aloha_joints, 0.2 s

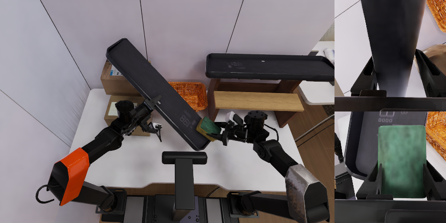R joints 16 76 -52 4 48 -18, 253 -131 218, 35 87 -34, 91 -41 -11, 51. L joints -35 83 -65 -10 1 118, 345 100 295, 81 -55 -20, 11 47 -88, 53. Camera -111 40 901, 55 2 -84, 2 -100 -1
[-0.617, 1.449, -1.130, -0.181, 0.014, 2.053, 0.56, 0.280, 1.327, -0.904, 0.076, 0.837, -0.309, 0.54]

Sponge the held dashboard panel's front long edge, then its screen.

[-0.559, 1.439, -1.190, -0.146, -0.009, 2.052, 0.13, 0.186, 1.296, -0.845, 0.121, 0.912, -0.380, 0.11]
